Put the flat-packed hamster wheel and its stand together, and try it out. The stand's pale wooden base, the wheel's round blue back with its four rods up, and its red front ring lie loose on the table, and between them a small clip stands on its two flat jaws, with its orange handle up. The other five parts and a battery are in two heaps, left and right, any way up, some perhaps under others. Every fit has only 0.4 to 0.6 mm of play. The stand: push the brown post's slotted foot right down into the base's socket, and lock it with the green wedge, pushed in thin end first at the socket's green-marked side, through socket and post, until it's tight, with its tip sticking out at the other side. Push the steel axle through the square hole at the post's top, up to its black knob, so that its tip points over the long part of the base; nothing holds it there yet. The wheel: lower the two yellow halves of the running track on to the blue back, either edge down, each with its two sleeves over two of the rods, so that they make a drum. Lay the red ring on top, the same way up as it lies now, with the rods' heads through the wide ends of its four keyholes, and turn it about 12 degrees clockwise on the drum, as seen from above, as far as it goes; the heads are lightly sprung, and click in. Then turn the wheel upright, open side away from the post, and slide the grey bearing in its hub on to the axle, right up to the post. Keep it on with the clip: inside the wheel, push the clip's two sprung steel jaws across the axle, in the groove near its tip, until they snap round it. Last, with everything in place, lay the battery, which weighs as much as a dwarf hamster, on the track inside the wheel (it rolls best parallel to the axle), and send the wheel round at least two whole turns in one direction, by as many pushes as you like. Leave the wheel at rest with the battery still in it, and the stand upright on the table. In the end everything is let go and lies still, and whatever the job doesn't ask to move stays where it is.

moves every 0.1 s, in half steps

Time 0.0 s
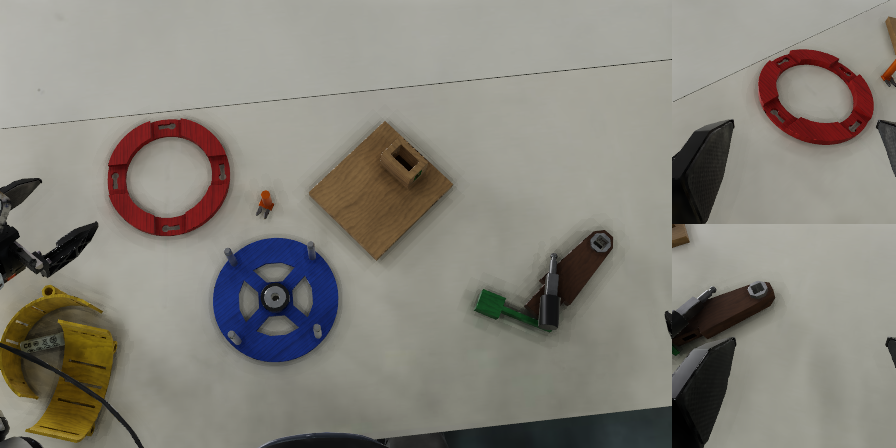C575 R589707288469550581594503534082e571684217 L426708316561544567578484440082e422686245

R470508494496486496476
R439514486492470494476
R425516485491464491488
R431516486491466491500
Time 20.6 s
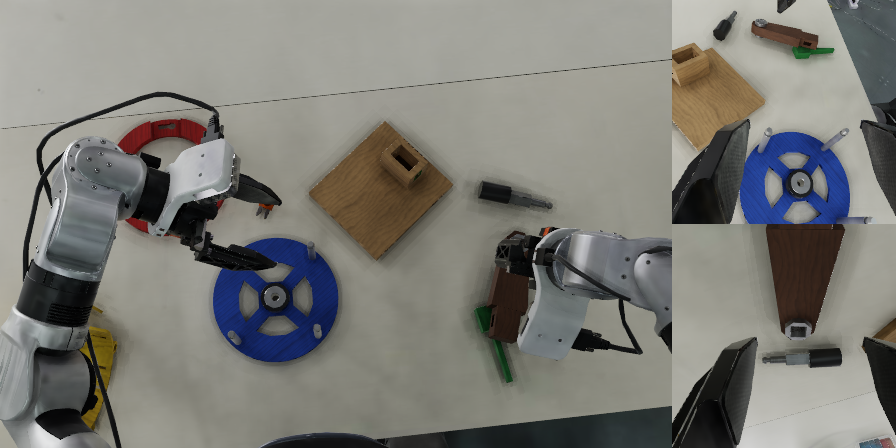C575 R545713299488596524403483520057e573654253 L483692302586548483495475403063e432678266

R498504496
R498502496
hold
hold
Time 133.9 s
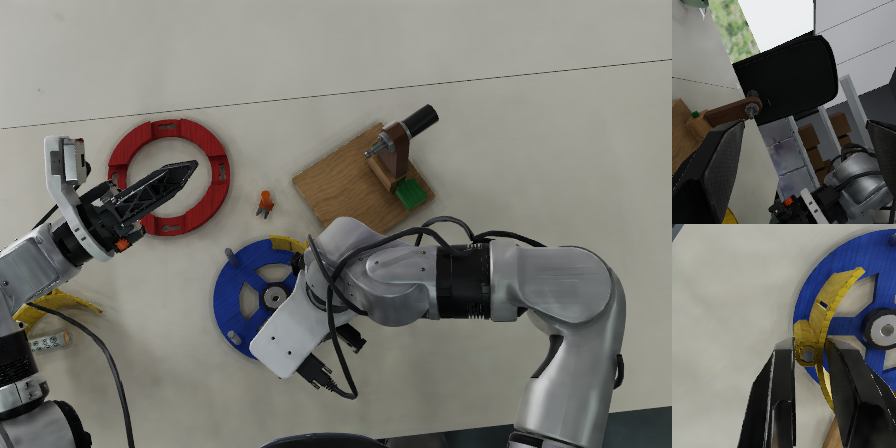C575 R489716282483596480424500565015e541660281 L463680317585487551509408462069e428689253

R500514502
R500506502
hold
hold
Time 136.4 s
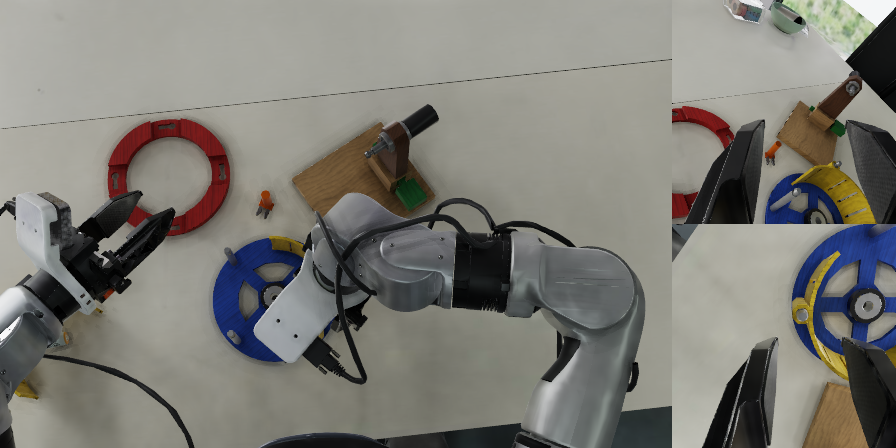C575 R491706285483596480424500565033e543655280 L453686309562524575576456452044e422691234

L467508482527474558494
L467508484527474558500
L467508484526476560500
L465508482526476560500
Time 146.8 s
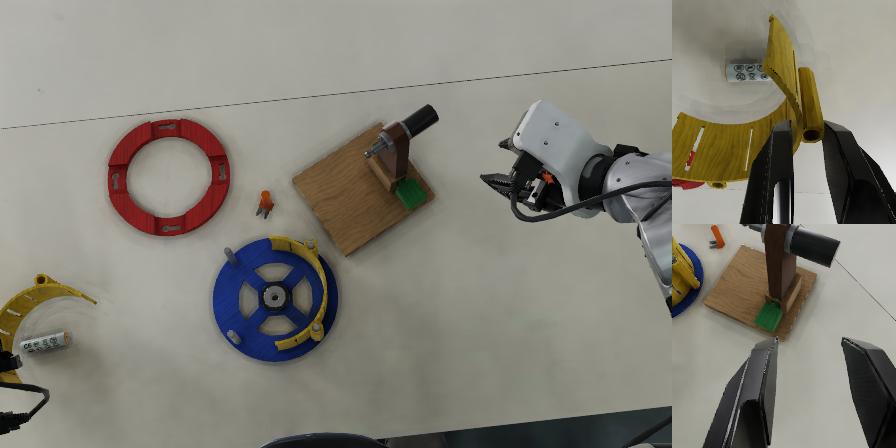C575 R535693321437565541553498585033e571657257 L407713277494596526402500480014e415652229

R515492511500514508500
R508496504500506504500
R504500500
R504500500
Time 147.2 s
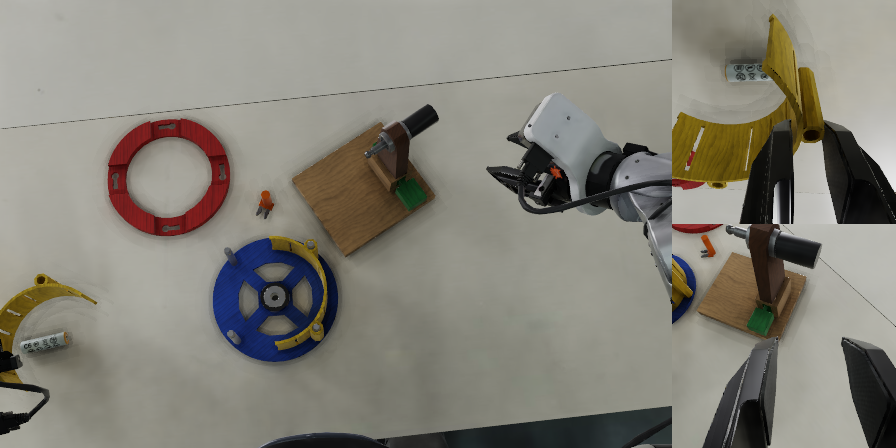C575 R536692322437564544557499582033e571657257 L407713277494596526402500480014e415652229

hold
hold
L500500502e500502498
L502498506504500500490e500502498
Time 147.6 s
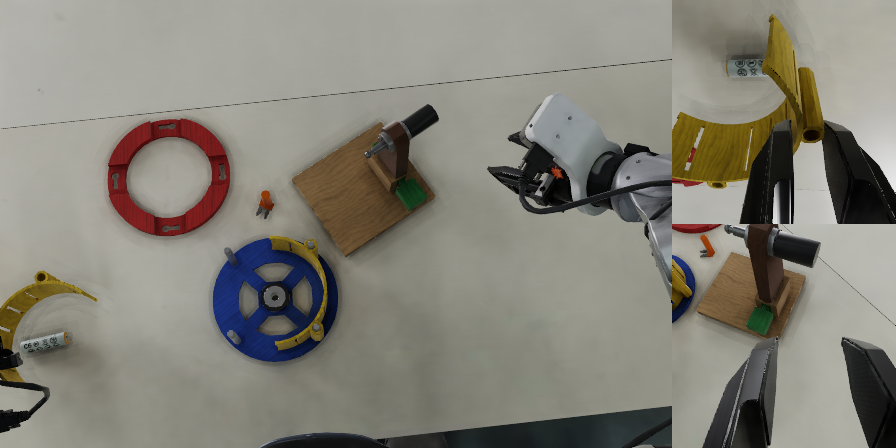C575 R536693322437564544557499582033e571657257 L407713278494596527402500481014e415652229

L504500508506498498490e498504496
L507500516512496497490e498506494
L512496527516496495490e498508492
L516494533520494493490e496512492
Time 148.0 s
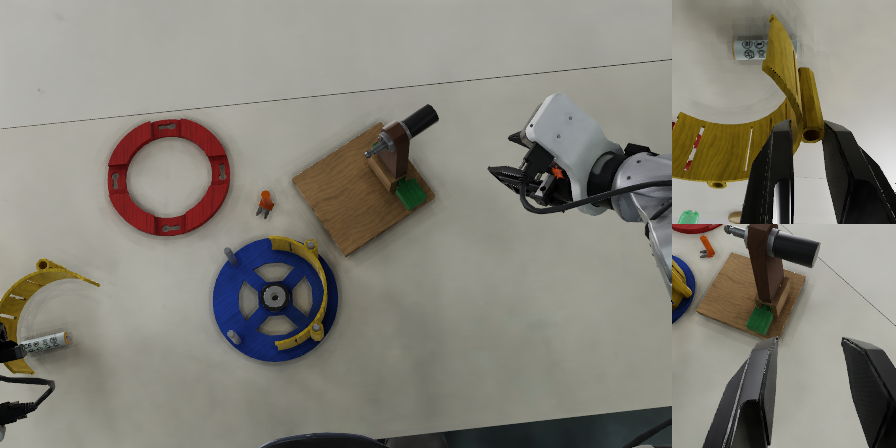C575 R536692322437564544557499582033e571657257 L409712282495594535402503479014e414653228

L522492537523492489490e496514494
L526494542525490487490e496516494
L529490546527490486490e496518496
L533488550529488484490e496522496
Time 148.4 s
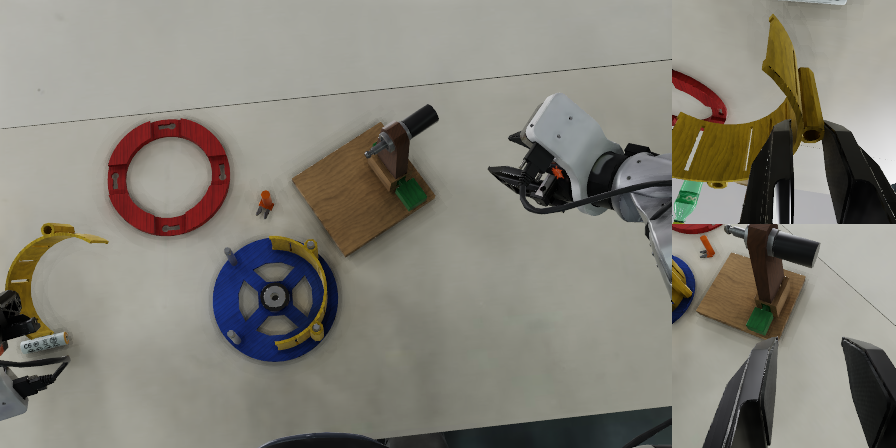C575 R536692322437564544557500582033e571657257 L413709290498587550404513475014e414656227

L539484552529486480490e496524500
L545482555529484478490e496526504
L551480553528484474490e498528508
L555476553526484470490e497530512
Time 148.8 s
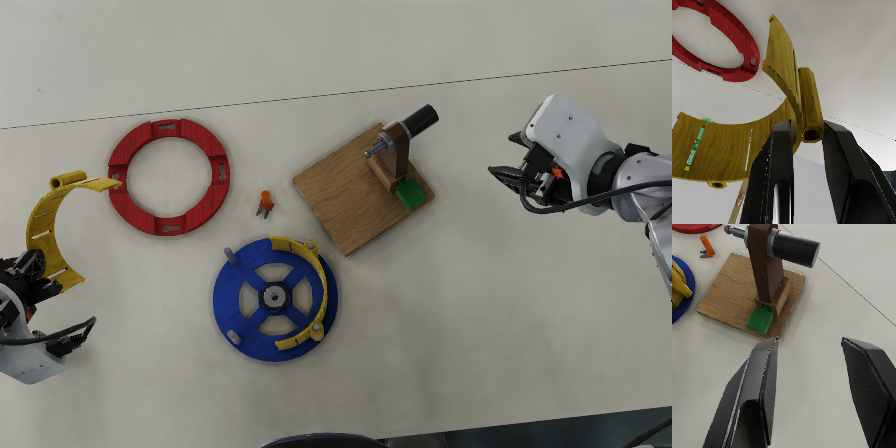C575 R536692322437564544557500582033e571657257 L420705301504575566410531470014e413661228

L559474552522484467490e499530516
L565476548518484463490e499530522
L571478544514484461490e500530526
L578478539510484461490e502528532
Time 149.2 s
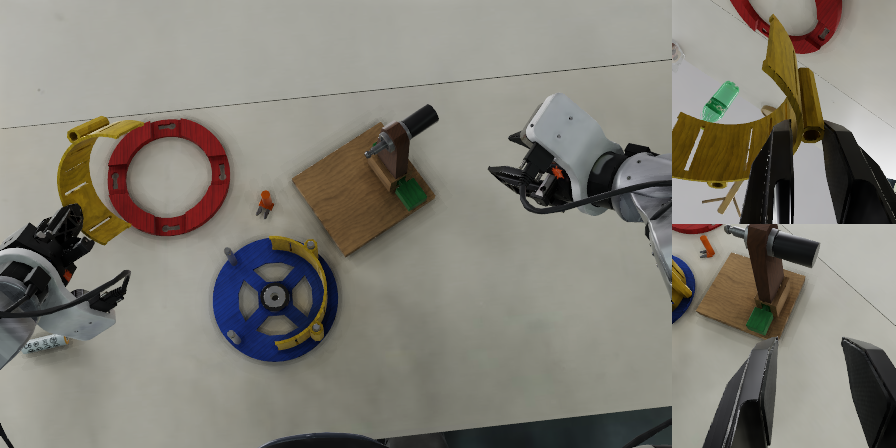C575 R536692322437564544557500582033e571657257 L432699311512564576422553468014e413666232

L584478533504486460490e506524538
L591482526496490460490e507520543
L595484518490494461490e509516549
L598492506484498465490e513512551
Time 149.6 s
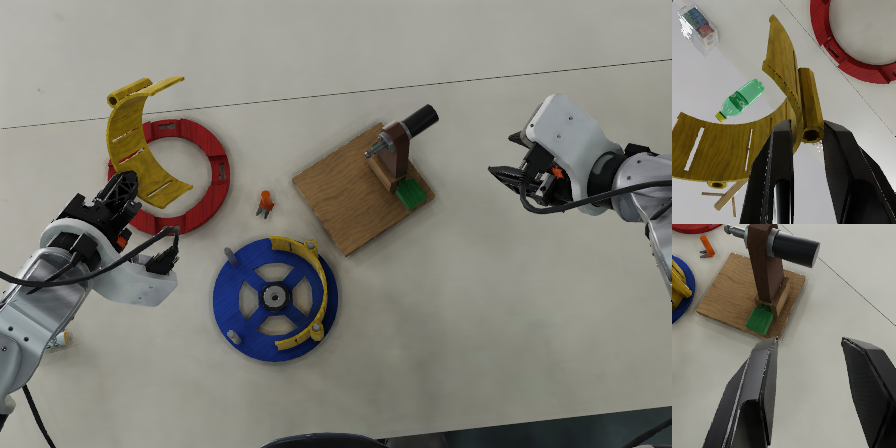C575 R536692322437564544557500582033e571657257 L448693317522560577438570464014e415669240

L600496496480500469490e515506553
L603502484474504474490e517498555
L600504474469506480490e521490555
L595512462465508488490e523486555
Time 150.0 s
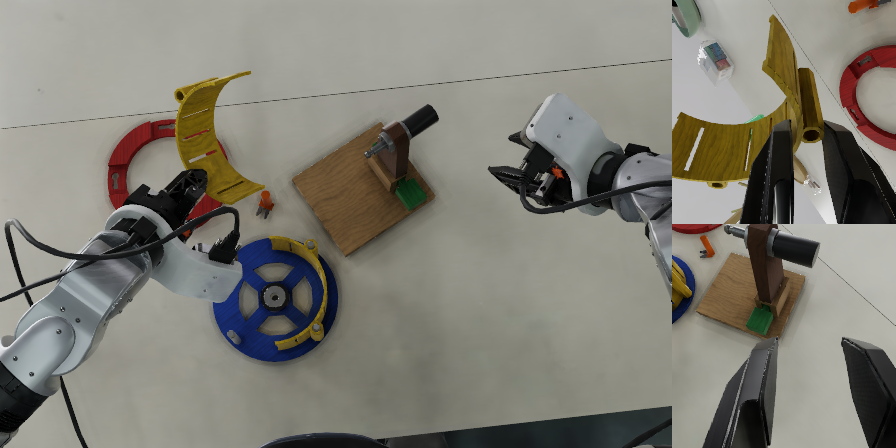C575 R536692322437564544557500582033e571657257 L466692315532566568448572455014e418669250

L585518453464508496490e525480554
L576522445464508504490e527474552
L560528438461508512490e529468548
L546530435463508518490e529466544
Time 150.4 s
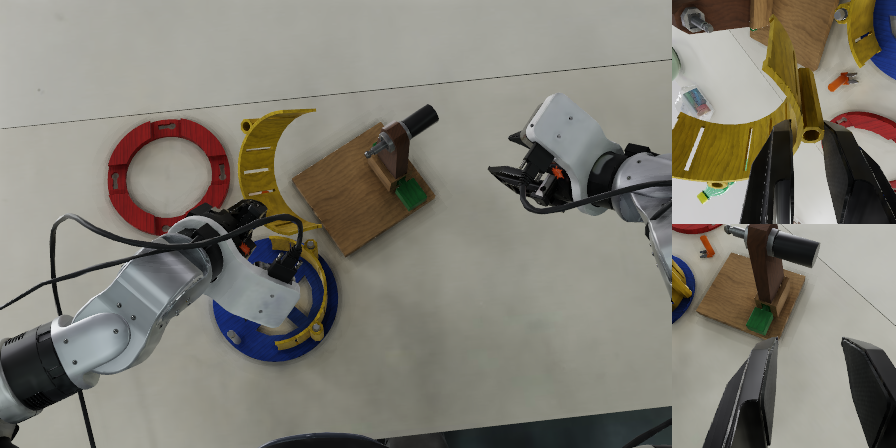C575 R536692322437564544557500582033e571657257 L479694306534579551444560443014e423664259

L528530434464506524490e530462538
L514530433466502528490e530460532
L500530434470500532490e530456528
L486528439472498534490e531458522
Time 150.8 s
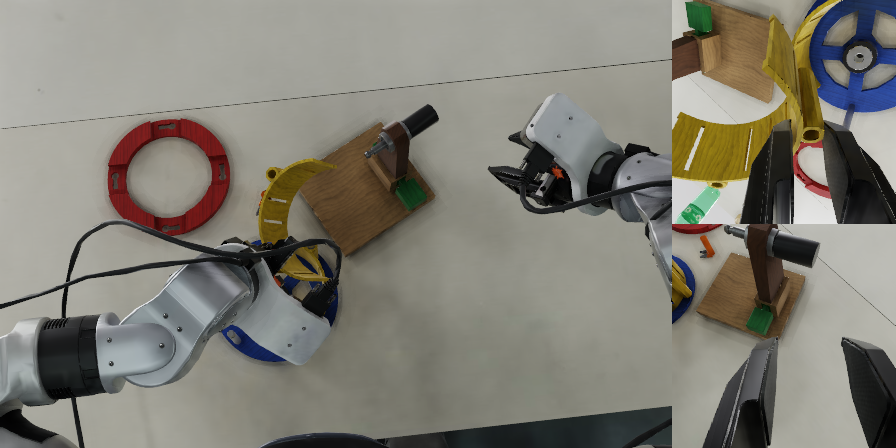C575 R536692322437564544557500582033e571657257 L481698294520592534434538435014e428656265

L475524444476496537490e529458518
L469518450480494537490e527460514
L463512458484492535490e525462510
L460508463486490533490e522466507
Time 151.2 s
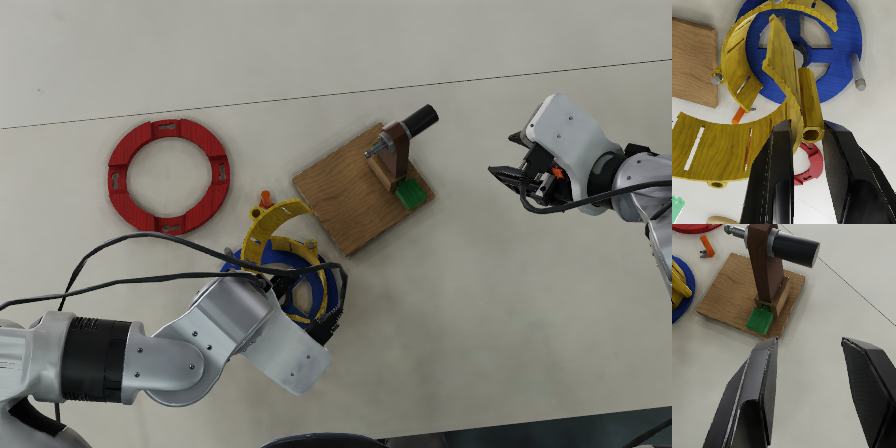C575 R536692322437564544557500582033e571657257 L475700286498597523431516429014e432649267

L464506470488490529490e522470505
L468502474492492526490e520474503
L471500480495494522490e516478501
L477500487497496518490e512484501
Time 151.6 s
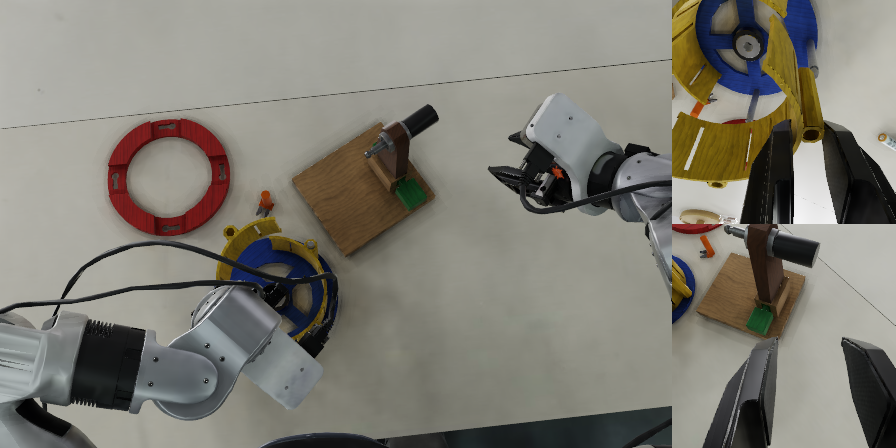C575 R536692322437564544557500582033e571657257 L470700282484597518434503425014e435645267

L486500493497498512490e510490503
L494500498500498506490e506494502
hold
hold
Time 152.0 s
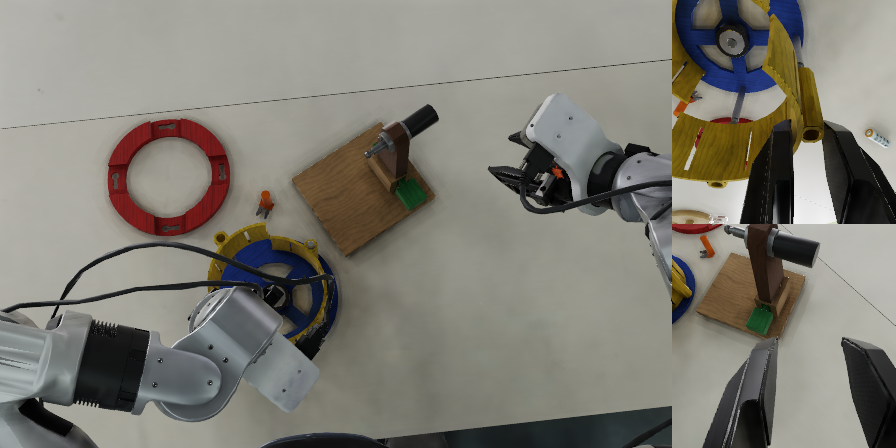C575 R536692322437564544557500582033e571657257 L468701281480597516435499424014e436644268

L502498504
L502498504
L502498504
hold
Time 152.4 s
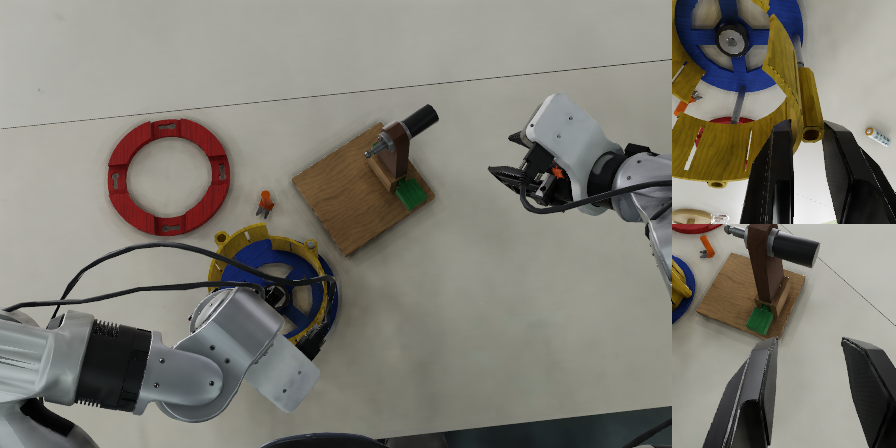C575 R536692322437564544557500582033e571657257 L468700281480597516435499424014e436644268

hold
L500504504502498502490
L500510504502492504490
L498510504502492502490
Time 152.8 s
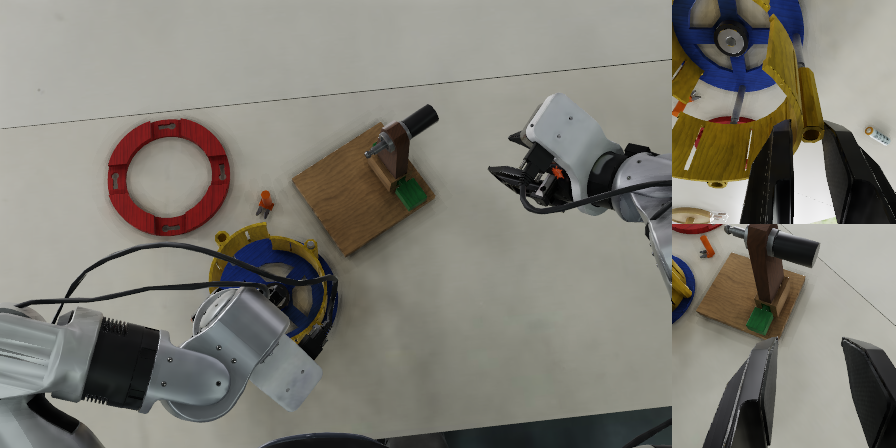C575 R536692322437564544557500582033e571657257 L468701281478596517436498423014e437644269

L498504504
Le500492498
Le502492498
L496502496
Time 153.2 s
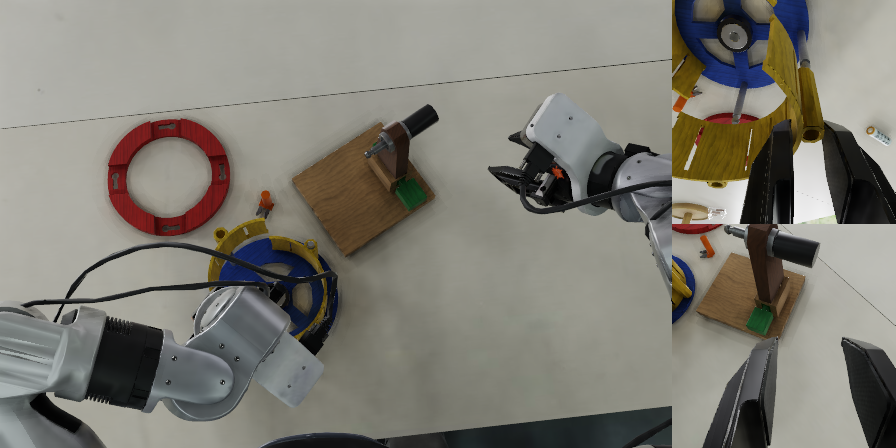C575 R536692322437564544557500582033e571657257 L468701282477596518437499422014e438643269

L498504496
L498502496
hold
hold
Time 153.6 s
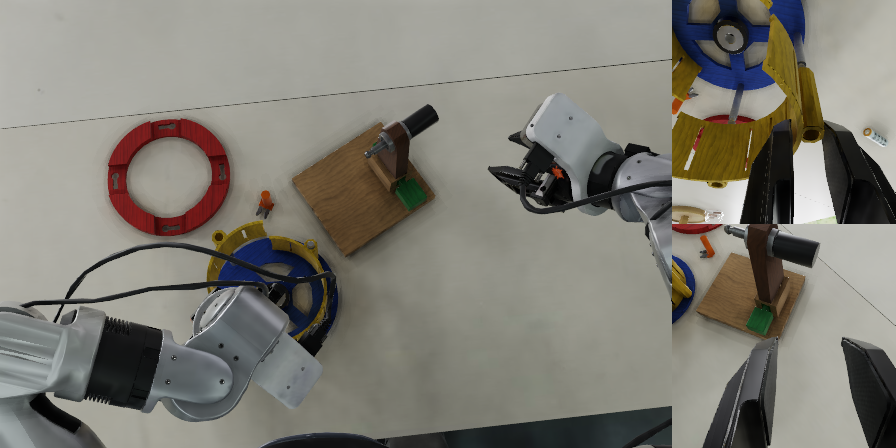C575 R536692322437564544557500582033e571657257 L468702281477596516437499422014e438643269

hold
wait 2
L502502502
L504506504
L504508504
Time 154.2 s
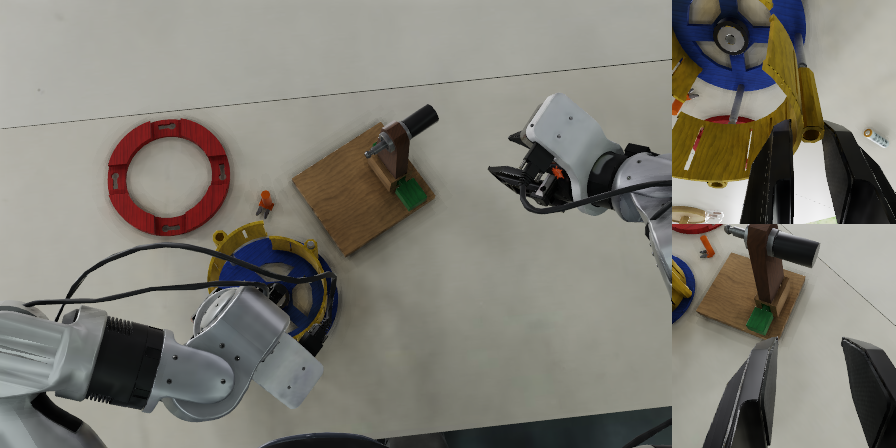C575 R536692322437564544557500582033e571657257 L468702281477596517437499422014e438643269

L502510502
L500510502e508490500
L502510502e510490501
L500508498
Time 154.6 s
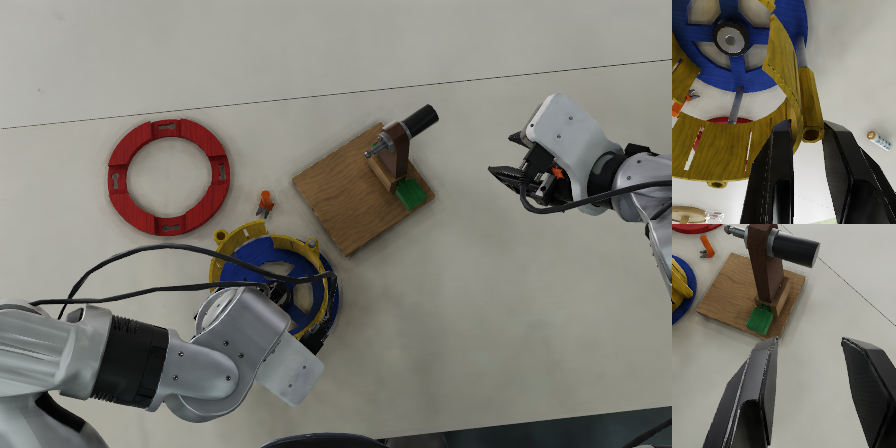C575 R536692322437564544557500582033e571657257 L468704282478596517437499422014e439642269

L500506498
hold
hold
hold
L500506500
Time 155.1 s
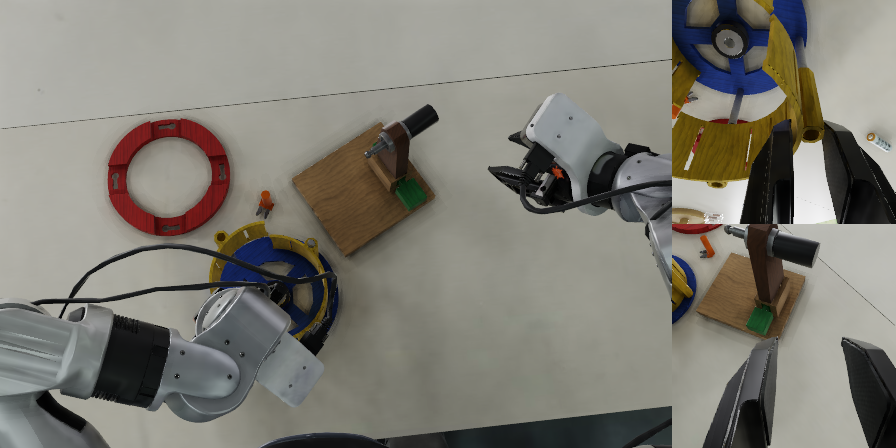C575 R536692322437564544557500582033e571657257 L468704282477596517437499422014e439643269

L500512500
L500524500
L500532502
L500538504
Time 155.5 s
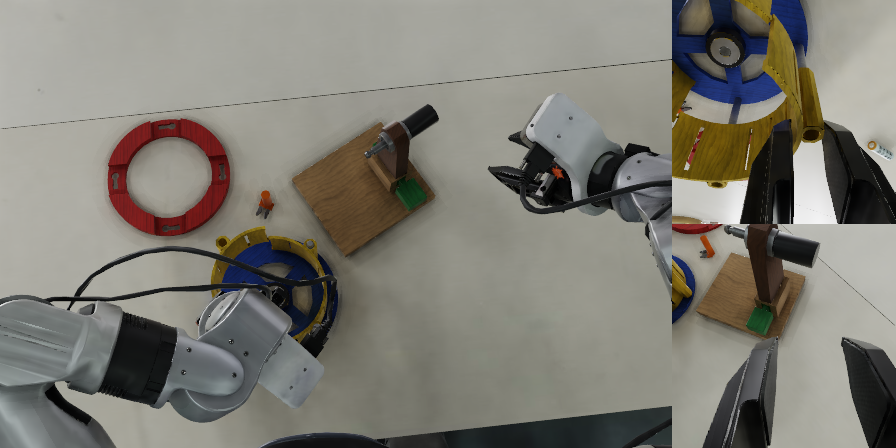C575 R536692322437564544557500582033e571657257 L468708281477596516438498422014e440645271

L500540504
L502542504
L502542506
L504534506
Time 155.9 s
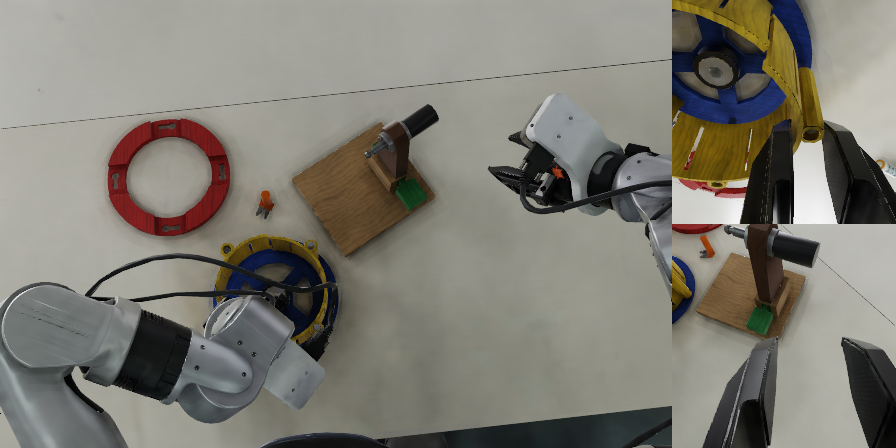C575 R536692322437564544557500582033e571657257 L468716281477596516437498422014e442650273

L504528504
L502516502
L502506502
hold
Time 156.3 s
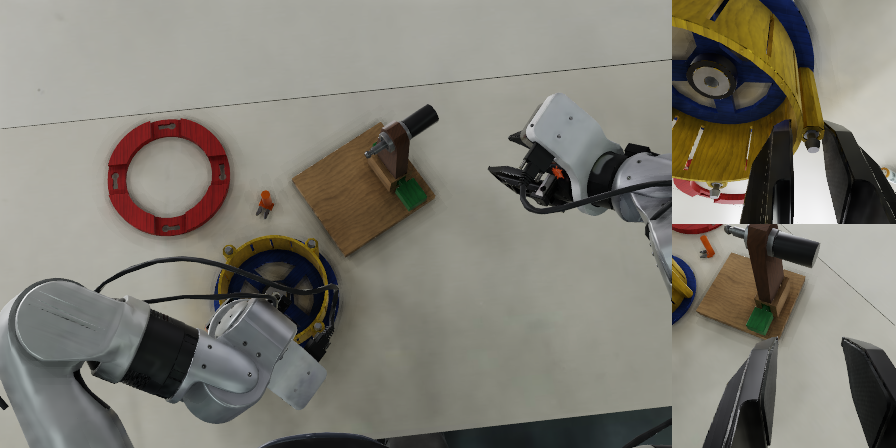C575 R536692322437564544557500582033e571657257 L469718282477596516438498422014e443653274

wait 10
L500504500500500500520
L500504500500500500520
L502502500500500500515
L502498500
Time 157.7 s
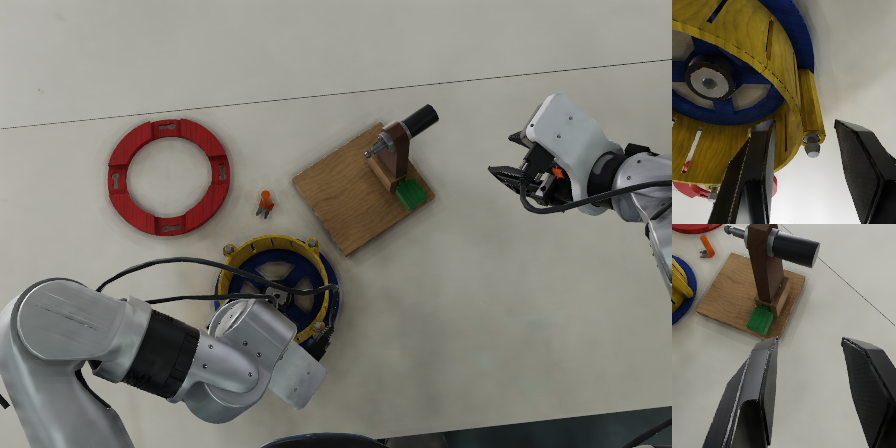C575 R536692322437564544557500582033e571657257 L469719282477596516438498422033e443653274

hold
hold
hold
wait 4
L502470498
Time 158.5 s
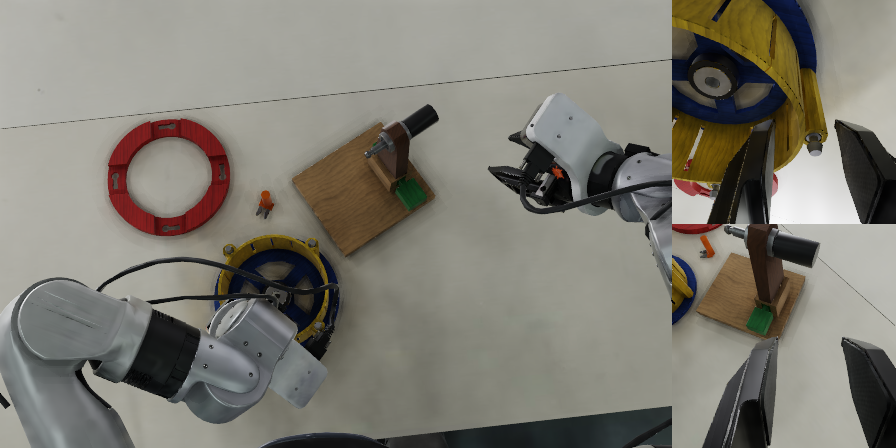C575 R536692322437564544557500582033e571657257 L469718282477596517438499422033e443652274

L506438494
L502428502498488492507
L495436510497476486507
L488458525495462478508
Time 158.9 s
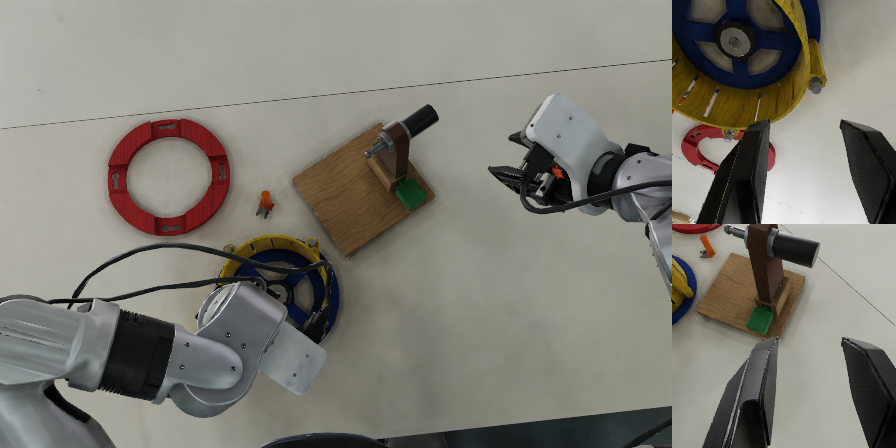C575 R536692322437564544557500582033e571657257 L468707284481597516446504416040e439646270

L488472539498454474505
L483486547498448472500
L481492549498448470500
L481496549500446470500
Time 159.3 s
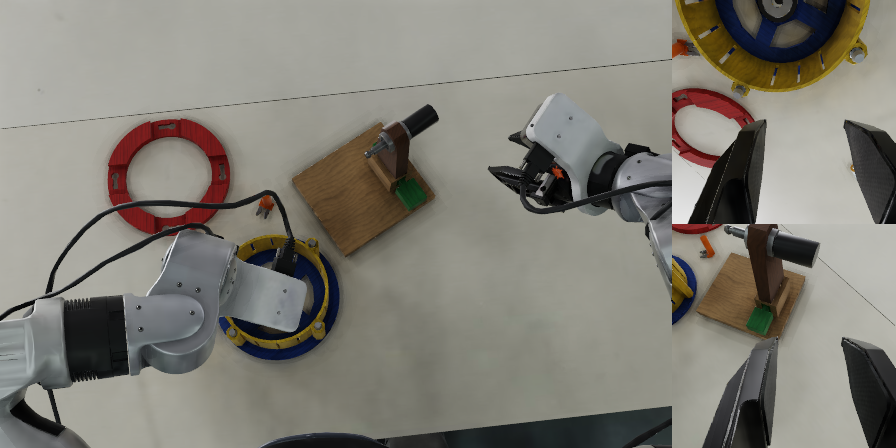C575 R536692322437564544557500582033e571657257 L465705291492599510476508403043e432649267

L481498553500446468500
L483502553500446468500
L481506555502446468500
L483510555502446468500
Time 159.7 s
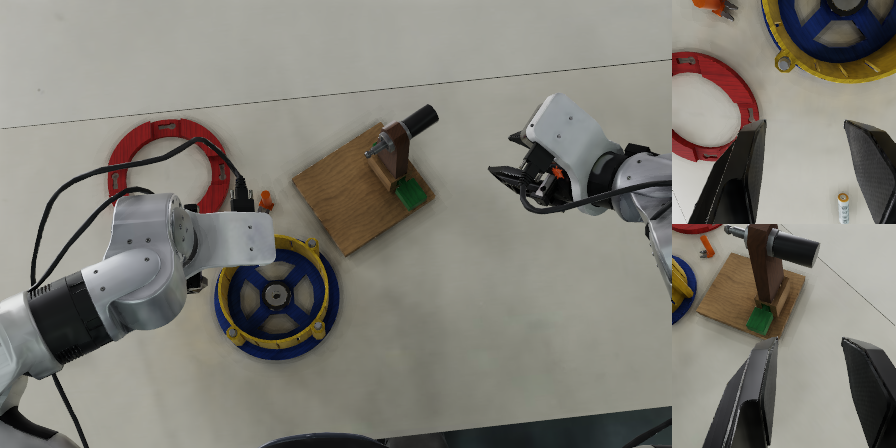C575 R536692322437564544557500582033e571657257 L461707300506599510510509401043e429654265

L480512557502446468500
L478518557502444468500
L482522557502446468500
L485520551504452470500
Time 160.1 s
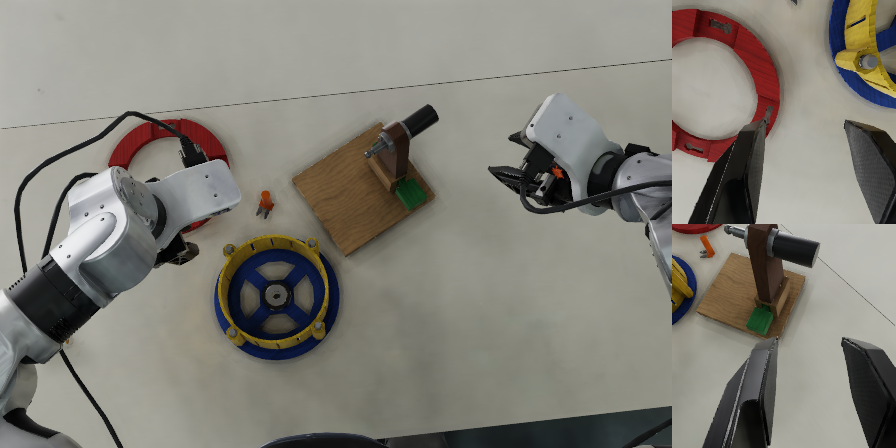C575 R536692322437564544557500582033e571657257 L457713309519597514544504410043e428660265

L487518547504458472500
L492510538503468478500
L496506530503476484500
L501498516503488490500
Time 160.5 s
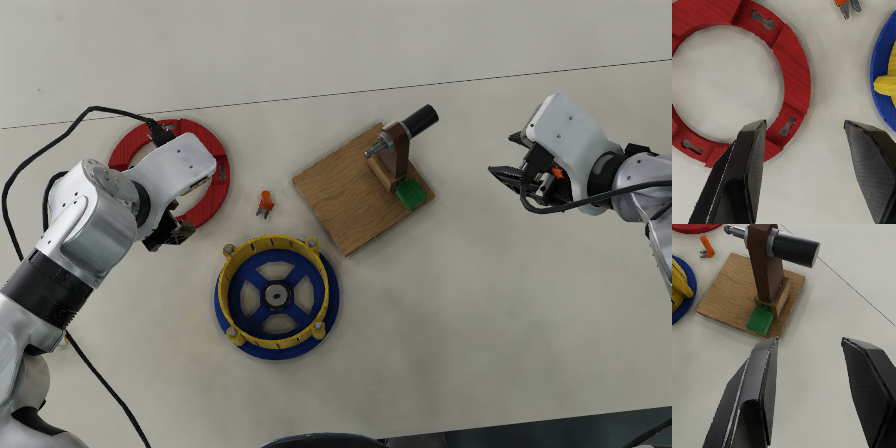C575 R536692322437564544557500582033e571657257 L454716315525595519560500420043e428664266

L504496508502496494500
L506494504
L504494502
L504494502
L504494502
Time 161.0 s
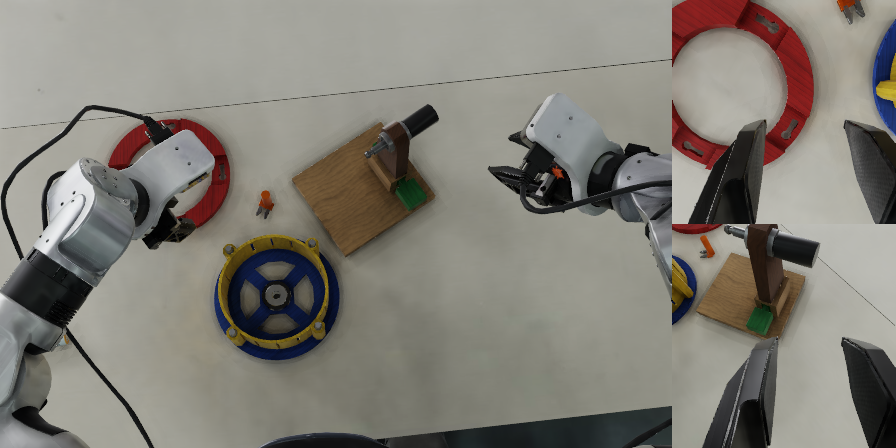C575 R536692322437564544557500582033e571657257 L455716315526595520561500421043e428665266

L502496502
L502496502
hold
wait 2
L506520504
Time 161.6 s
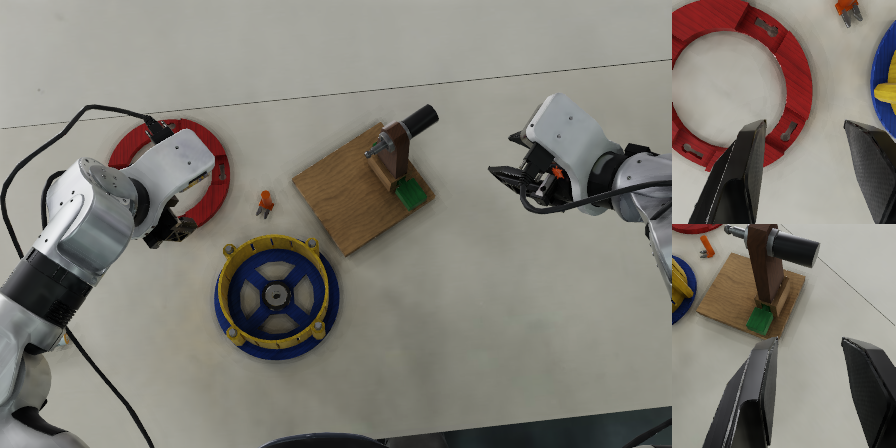C575 R536692322437564544557500582033e571657257 L455716315527594520561500421043e429665266

L509540511500498498500
L509548511
L509544511
L505536510
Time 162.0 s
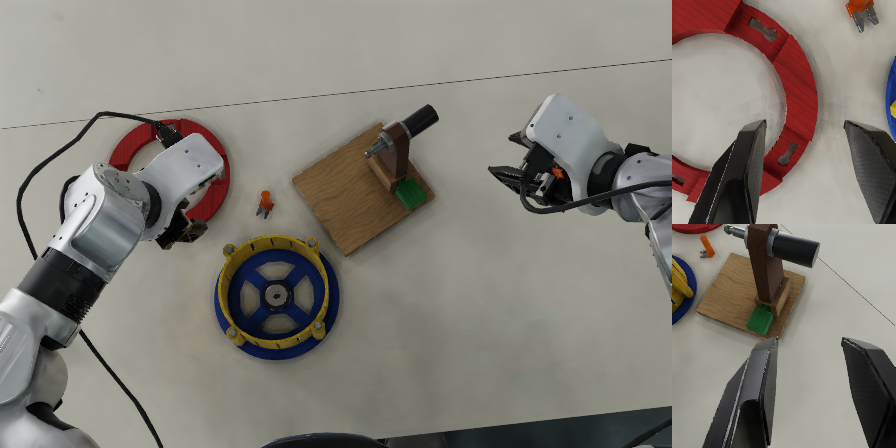C575 R536692322437564544557500582033e571657257 L457723317528594520562498422043e430669267

L506534508
L502526504
L500520502
L500512500
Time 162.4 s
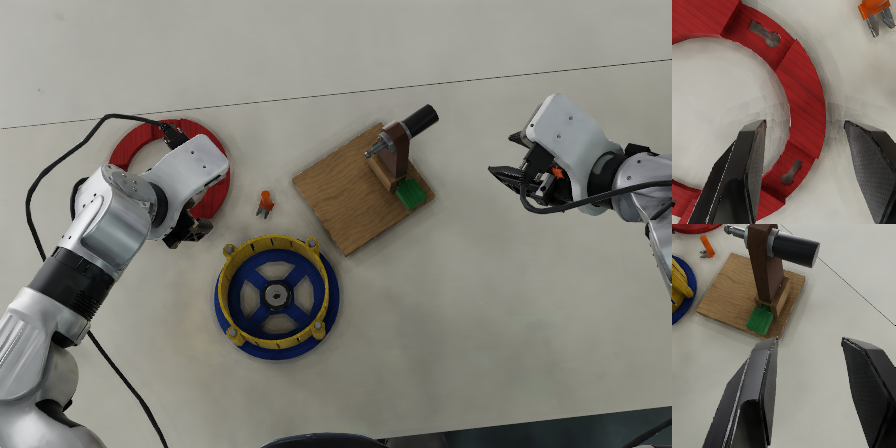C575 R536692322437564544557500582033e571657257 L458727318528594521562498422043e432671268

L500508498
L500506496500500504460
L500508496498500504460
L500506496498500502471
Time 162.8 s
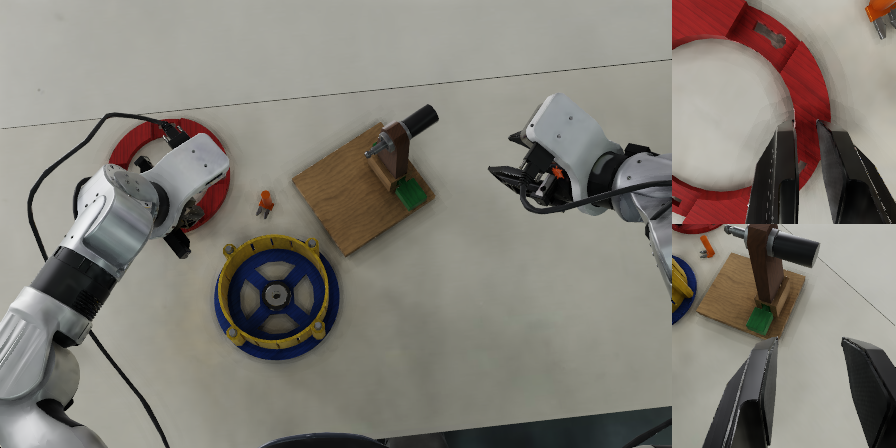C575 R536692322437564544557500582033e571657257 L457727319527594522563500422005e432671268

L500506494498500502489
L500506494
L498506494
L498506494
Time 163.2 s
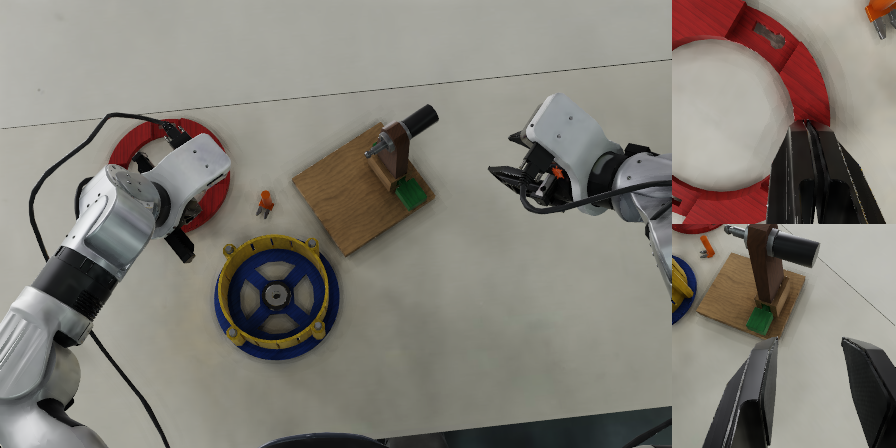C575 R536692322437564544557500582033e571657257 L457727319526594522563501422000e432671268

L500506496
L498506496
L498504496
L498504496
L500504496
L500504496
L500504496
L500504496
L500504496
L500504498
L500504496
L500504496
L500504496
L500504496498500500540
L500504498498500500540
L500504498498500500534
L504504492496502498514
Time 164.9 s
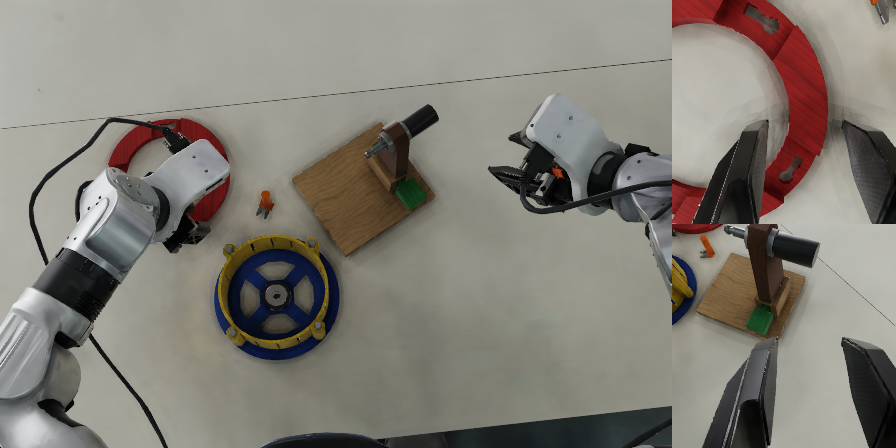C575 R536692322437564544557500582033e571657257 L457729317525595519563499422042e432672268

L504494506
L503488510
L501488510
L500490508
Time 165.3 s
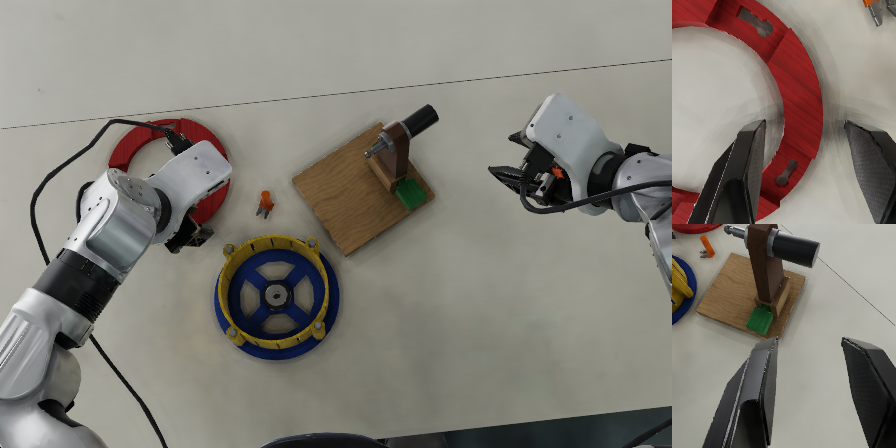C575 R536692322437564544557500582033e571657257 L457728317527594519562499422044e432672268

L500492506
L500494504
L494472498
L489450491
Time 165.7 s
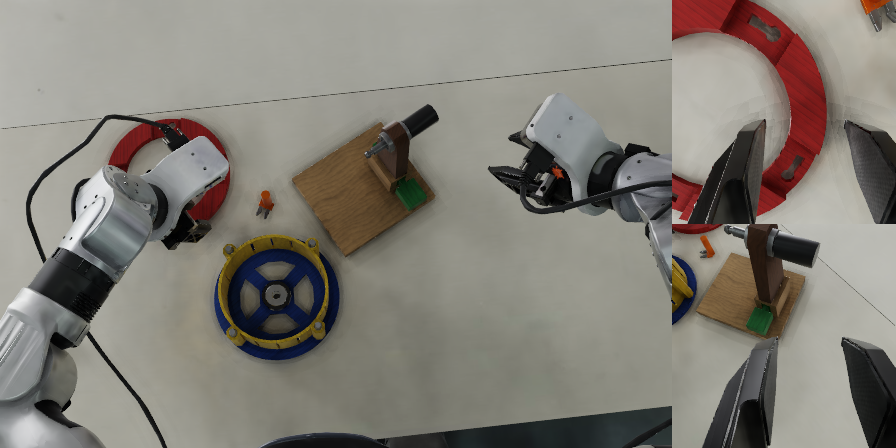C575 R536692322437564544557500582033e571657257 L456725318526594522562501422044e431670267

L487436485
L489438481
L495462486
L499486490
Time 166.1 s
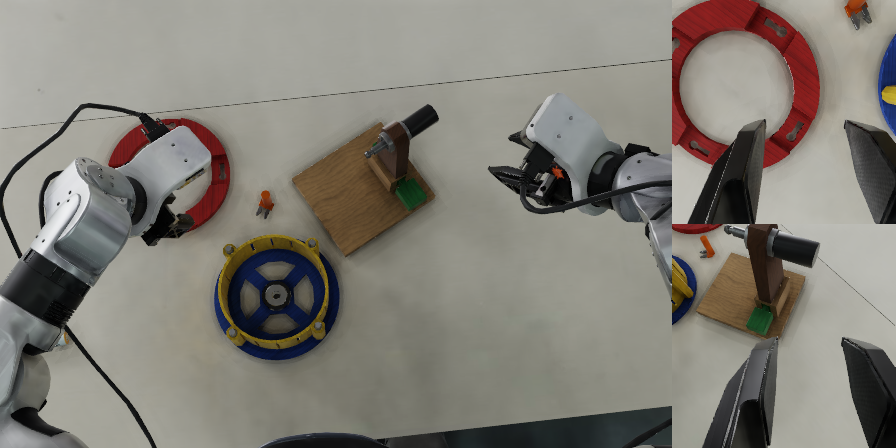C575 R536692322437564544557500582033e571657257 L454715316526594522562501422044e428665266

L502500494
hold
hold
hold
L506522502498502500500
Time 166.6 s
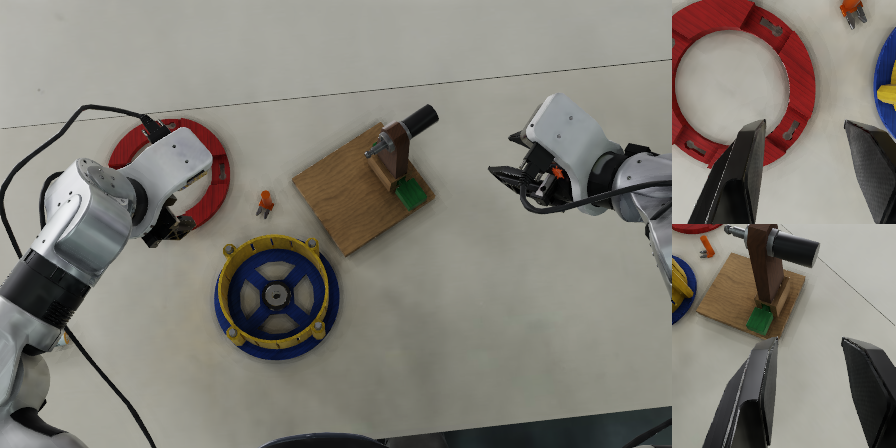C575 R536692322437564544557500582033e571657257 L455715316527594521562500422044e428665266

L512544507
L511554509
L504550508498500502500
L504540506
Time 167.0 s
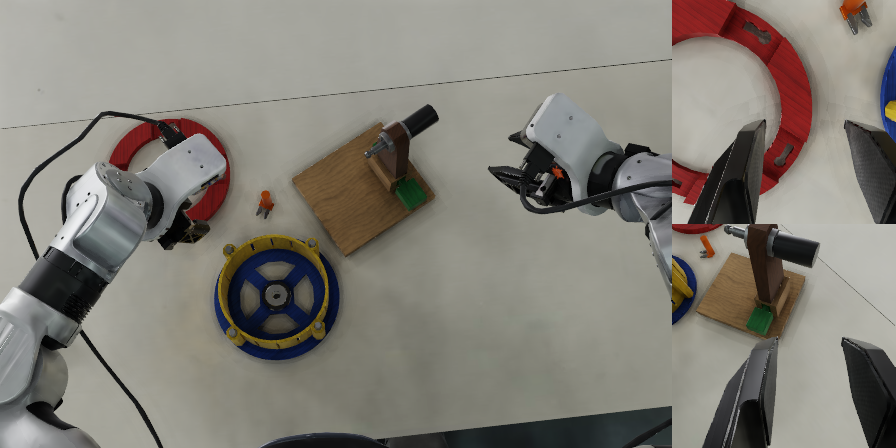C575 R536692322437564544557500582033e571657257 L458723316529594519561497421044e431669267

L502538506
L500530504
L498522502
L496514500
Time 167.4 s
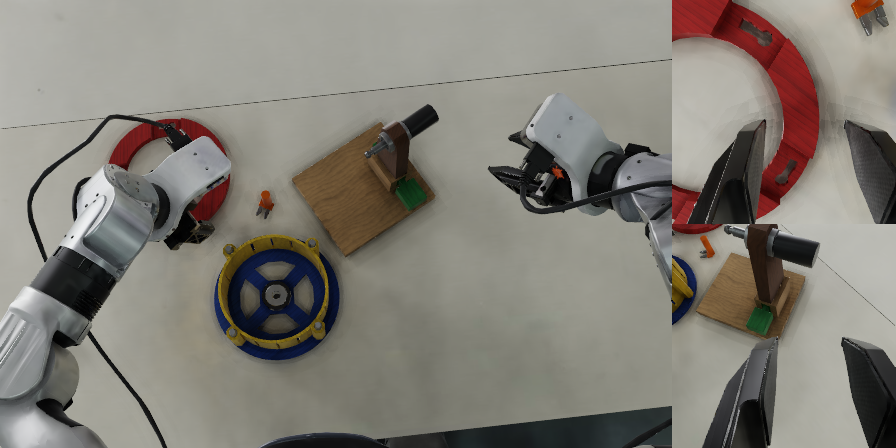C575 R536692322437564544557500582033e571657257 L458727317529594519561497421044e432671268

L498510498
L498508498500500502460
L498508498500500502460
L500506498500500502471
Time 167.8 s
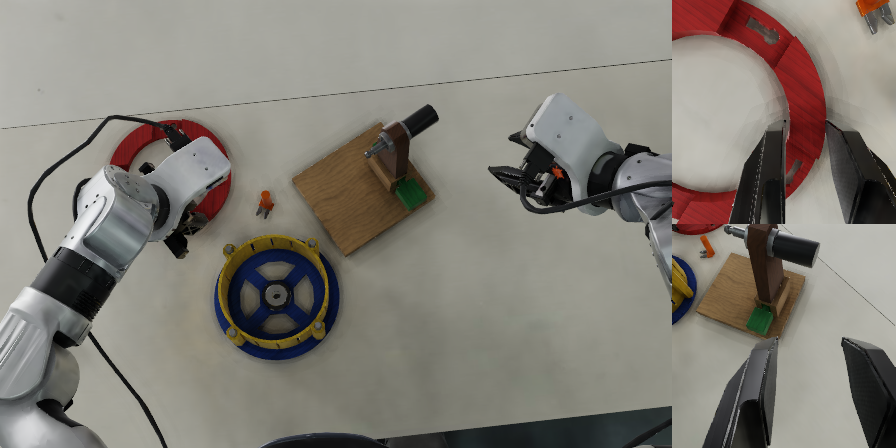C575 R536692322437564544557500582033e571657257 L458727317528594520562498421021e432671268

L500506496498502502481
L500506496498502502481
L500506496498500502481
L500504498
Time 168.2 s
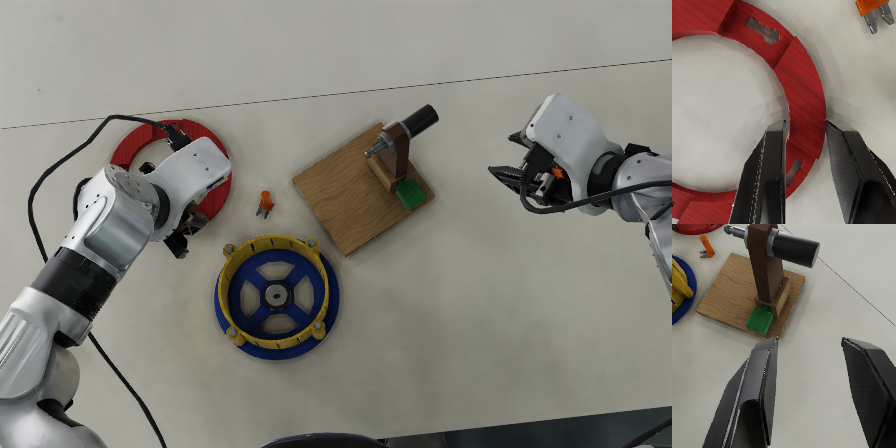C575 R536692322437564544557500582033e572657256 L458727317528594520561498421020e432671268

L500504498
L500504496
L500504498
L500504498
L500504498
L500504498
L500504498
L500504498
L500504498
L500504498
L500504498
L500504498
R465520484506500508505 L500478496
R430538468511500517505 L502452494
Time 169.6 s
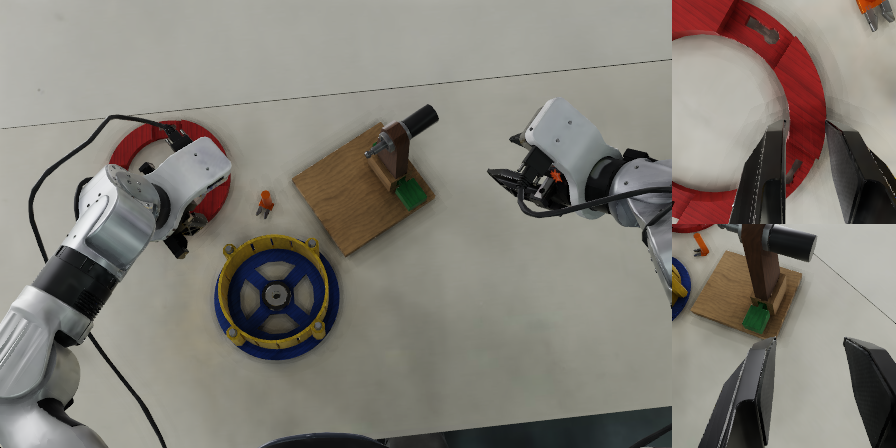C575 R535696321437563546559499581036e572658255 L457726317526595519562499421020e432670268

R399542450515496525500 L513418477500512498490
R393532449520496527500 L524394463502520498490
R404532436520496527500 L535392444502530498490
R412532425518496525500 L546398433500534498490
